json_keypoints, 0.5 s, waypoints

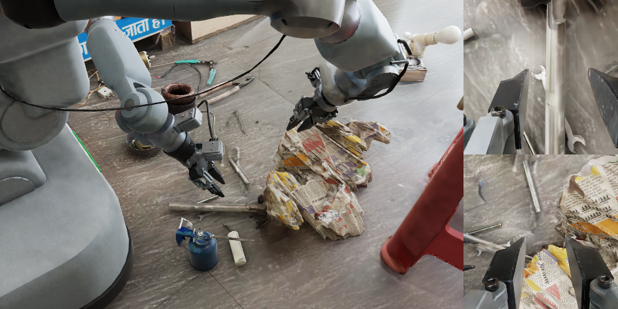R 470 -242 226, -20 45 -87, 86 -34 -37, 29. L 284 -198 94, 43 -32 -84, -60 -80 0, 41. Camera -138 -844 1008, 40 57 -72, 81 -58 -1
{"right": {"points": [493.0, -296.0, 330.9, 448.6, -233.4, 235.6, 490.6, -250.2, 217.4]}, "left": {"points": [232.7, -159.9, 195.3, 266.3, -222.6, 94.1, 302.4, -174.0, 94.1]}}

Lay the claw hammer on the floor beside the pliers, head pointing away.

{"right": {"points": [493.2, -296.1, 330.9, 448.3, -233.3, 235.7, 490.9, -250.3, 217.3]}, "left": {"points": [250.0, -174.2, 135.2, 281.6, -237.9, 33.7, 319.2, -189.3, 33.6]}}
